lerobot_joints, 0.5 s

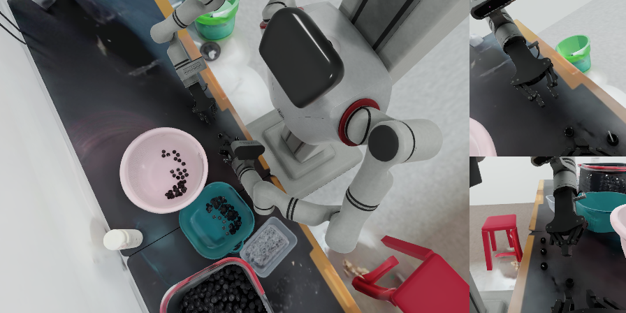R joints 17 92 -114 -35 -60 -85 47, 220 -172 50, -1 87 -50, 100 1 0, 23. L joints -26 -106 136 76 89 43 -75, 217 -66 47, -5 -77 -63, -85 36 -38, 0. Camera 346 219 1046, -13 -22 -97, -86 50 0
{"right_j1.pos": 16.6, "right_j2.pos": 91.7, "right_j3.pos": -114.5, "right_j4.pos": -35.0, "right_j5.pos": -60.1, "right_j6.pos": -84.6, "right_j7.pos": 46.9, "right_grip.pos": 36, "left_j1.pos": -25.9, "left_j2.pos": -106.2, "left_j3.pos": 136.2, "left_j4.pos": 76.5, "left_j5.pos": 89.3, "left_j6.pos": 42.8, "left_j7.pos": -74.6, "left_grip.pos": 0}

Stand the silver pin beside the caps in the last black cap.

{"right_j1.pos": 16.6, "right_j2.pos": 91.7, "right_j3.pos": -114.5, "right_j4.pos": -35.0, "right_j5.pos": -60.1, "right_j6.pos": -84.6, "right_j7.pos": 46.9, "right_grip.pos": 35, "left_j1.pos": -21.6, "left_j2.pos": -110.1, "left_j3.pos": 130.9, "left_j4.pos": 66.4, "left_j5.pos": 76.5, "left_j6.pos": 48.4, "left_j7.pos": -73.7, "left_grip.pos": 0}
